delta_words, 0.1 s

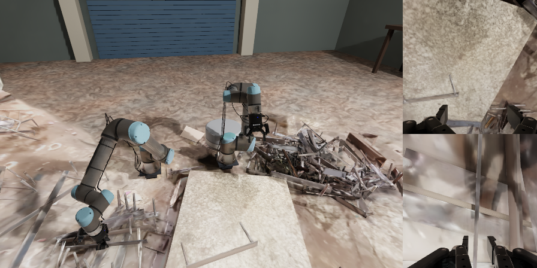R -523 1156 720, 5 98 18, -11 -18 98, 31. L 324 720 1069, 8 88 -48, 99 -1 15, 87. Camera 1206, 0 53 85, 100 0 0

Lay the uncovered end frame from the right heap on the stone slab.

R up 2 near 1 tipaway 0 open 1 L open 1
